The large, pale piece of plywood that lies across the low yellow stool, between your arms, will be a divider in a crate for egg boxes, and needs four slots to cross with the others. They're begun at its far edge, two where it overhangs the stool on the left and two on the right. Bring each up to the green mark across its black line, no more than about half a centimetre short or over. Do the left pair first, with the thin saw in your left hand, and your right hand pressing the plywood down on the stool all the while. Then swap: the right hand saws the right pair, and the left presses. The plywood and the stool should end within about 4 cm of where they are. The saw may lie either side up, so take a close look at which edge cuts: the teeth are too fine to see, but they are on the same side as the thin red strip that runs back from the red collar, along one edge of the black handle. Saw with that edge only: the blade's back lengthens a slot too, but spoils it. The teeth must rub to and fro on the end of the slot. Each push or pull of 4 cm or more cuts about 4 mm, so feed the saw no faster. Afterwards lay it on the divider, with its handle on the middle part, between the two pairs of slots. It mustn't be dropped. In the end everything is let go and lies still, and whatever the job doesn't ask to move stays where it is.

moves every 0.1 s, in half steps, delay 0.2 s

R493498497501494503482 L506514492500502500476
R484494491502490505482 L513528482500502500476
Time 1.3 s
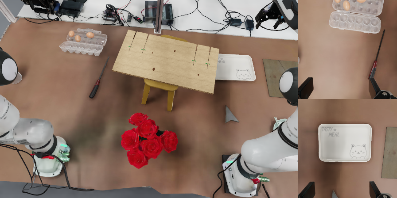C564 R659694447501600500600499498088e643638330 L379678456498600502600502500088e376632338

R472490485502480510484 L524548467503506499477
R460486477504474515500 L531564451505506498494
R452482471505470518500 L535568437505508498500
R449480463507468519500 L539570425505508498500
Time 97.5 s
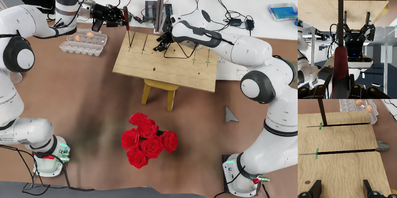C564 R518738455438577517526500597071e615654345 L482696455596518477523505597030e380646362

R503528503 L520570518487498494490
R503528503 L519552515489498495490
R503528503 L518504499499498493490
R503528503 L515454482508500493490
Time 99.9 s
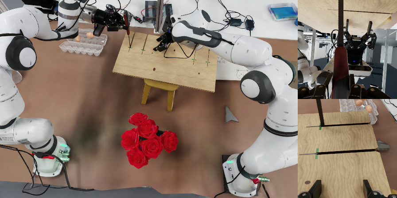C564 R518738455438577517526500597071e615654345 L482696454596517477523505597030e380646362

R503528503 L513504510498496490490
R503528503 L516536523492496490490
R503528503 L516568532486496492490
R503528503 L519578535484496493490
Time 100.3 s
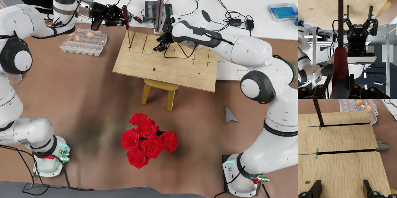C564 R518738455438577517526500597071e615654345 L482690452596518477523502597030e380643359

R503528503 L518562532488496492490
R503528503 L522556530490496493490
R503528503 L522546528492498494490
R503528503 L521540525494498495490
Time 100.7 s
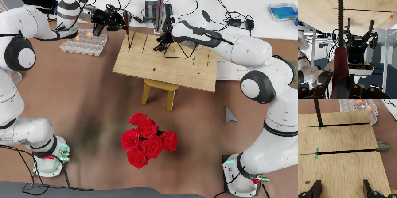C564 R518738455438577517526500597071e615654345 L481701454596516476523509597030e380647364

R503528503 L522528523495498496490
R503528503 L522522519
R503528503 L519520515
R503528503 L521514521
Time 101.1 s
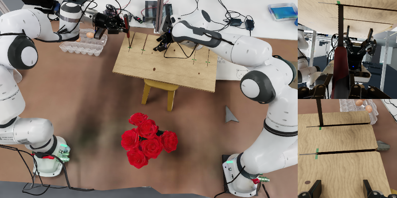C564 R518738455438577517526500597071e615654345 L482706455596515476523513597030e380649367

R503528503 L523510526
R503528503 L523506532
R503528503 L524504535
R503528503 L525506538
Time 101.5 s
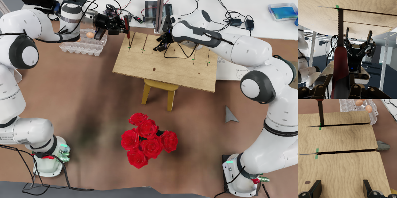C564 R518738455438577517526500597071e615654345 L482707455596515476522513597030e380650368

R503528503 L524506533
R503528503 L524506529
R503528503 L522506523
R503528503 L520506518
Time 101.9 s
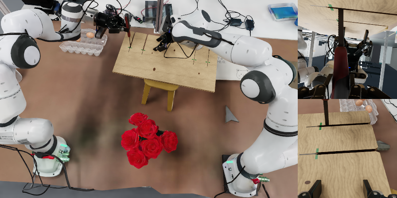C564 R518738455438577517526500597071e615654345 L482707458596515476522512597030e380652369

R503528503 L519506515
R503528503 L519504515
R503528503 L518504515
R503528503 L515502511
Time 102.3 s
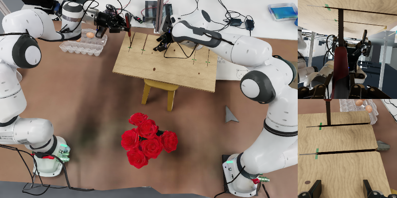C564 R518738455438577517526500597071e615654345 L483708459596515476522512597030e380653370

R503528503 L510500507
R503528503 L505498502
R503528503 L503496499
R503528503 L501494498
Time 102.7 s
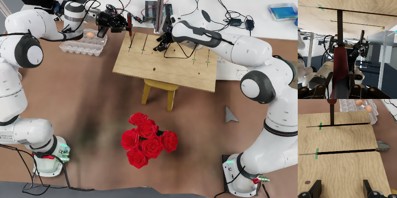C564 R518738455438577517526500597071e615654345 L485709461596514476522512597030e381655372

R503528503 L501494498
R503528503 L501494498
R503528503 L499494497
R503528503 L499494497
R503528503 L499496497
R503528503 L499496497
R503528503 L499496497
R503528503 L498480495
R503528503 L495464491501498498490
R503526503 L493436486505498498490
R503524503 L490414482508498497490
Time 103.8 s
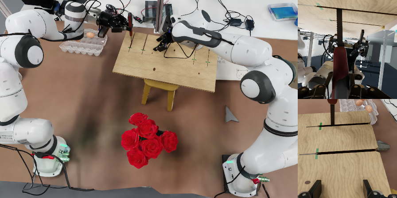C564 R518738455438577517526500597071e615654345 L486708460596514476522511597030e381654371

R503522503 L488410477510498498490
R505494502 L485392469512498497490
R510468502 L482378463514500498490
R525432498 L480366458515500496490
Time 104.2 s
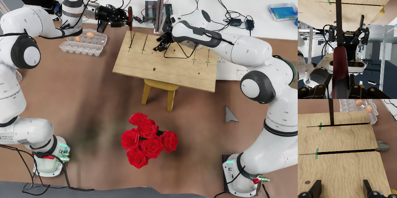C564 R518738455438577517526500597071e615654345 L486694460597514478522505597030e381650367

R542396495 L477358454515500496490
R567384489 L481376456515500496490
R584384479 L484396458512500497490
R592402472 L488418464510500498490
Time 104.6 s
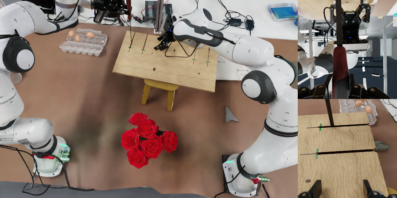C564 R521732456437576517526500597071e617652344 L486672456597514479522496597030e380643359

R599422462 L507448466510500498490
R597434456 L524468467511500496490
R598438455 L541482468511498496490
R572446458 L531496479508498497490
